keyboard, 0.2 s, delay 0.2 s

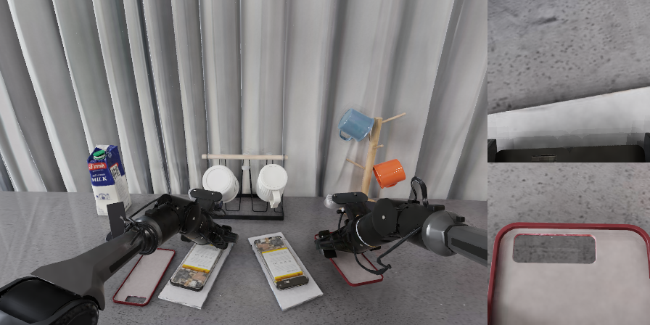R 214 418 515, -14 76 64, 97 0 23, 75. L -80 452 584, 19 75 63, 96 0 -29, 66. Camera 476, 0 39 92, 100 0 0

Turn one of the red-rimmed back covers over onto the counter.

R> a14 r7 s4 k2 e2 j5 x6 L> z16
